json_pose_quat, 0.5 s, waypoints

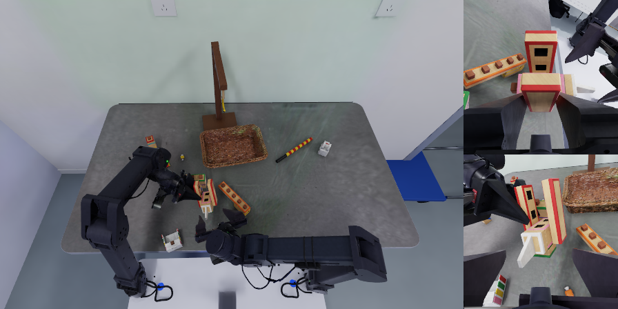R 189 41 178, 77 41 -49, 34 -91 -23, 81. L 265 94 170, -28 -81 -51, -89 3 45, 31. Camera -92 -8 955, 56 -2 -83, -3 -100 1
{"right": {"position": [0.189, 0.041, 0.178], "rotation": [0.185, -0.858, -0.095, -0.470], "gripper": 0.081}, "left": {"position": [0.265, 0.094, 0.170], "rotation": [0.464, 0.677, -0.546, 0.168], "gripper": 0.031}}

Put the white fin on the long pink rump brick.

{"right": {"position": [0.190, 0.031, 0.170], "rotation": [0.240, -0.830, -0.099, -0.494]}, "left": {"position": [0.265, 0.093, 0.170], "rotation": [0.467, 0.679, -0.543, 0.166], "gripper": 0.000}}
